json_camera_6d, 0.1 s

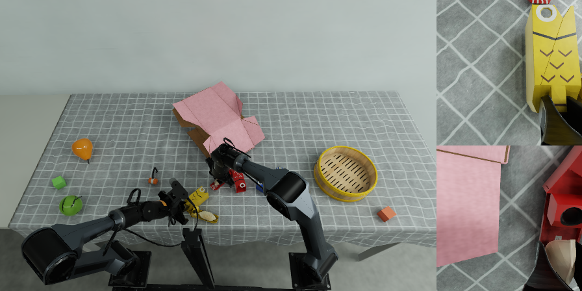R 6 137 1019, -1 54 84, 66 64 -40, 22. L -123 221 936, 44 17 88, 66 60 -45, 12. Camera 939, -2 -57 -82
{"right": {"position": [0.006, 0.137, 1.019], "rotation": [0.750, -0.554, 0.360, 0.661, 0.637, -0.396], "gripper": 0.022}, "left": {"position": [-0.123, 0.221, 0.936], "rotation": [0.608, -0.779, -0.152, 0.661, 0.603, -0.447], "gripper": 0.012}}

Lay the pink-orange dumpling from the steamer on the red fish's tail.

{"right": {"position": [0.009, 0.142, 1.019], "rotation": [0.751, -0.553, 0.361, 0.660, 0.629, -0.411], "gripper": 0.000}, "left": {"position": [-0.123, 0.221, 0.936], "rotation": [0.608, -0.779, -0.152, 0.661, 0.603, -0.447], "gripper": 0.000}}
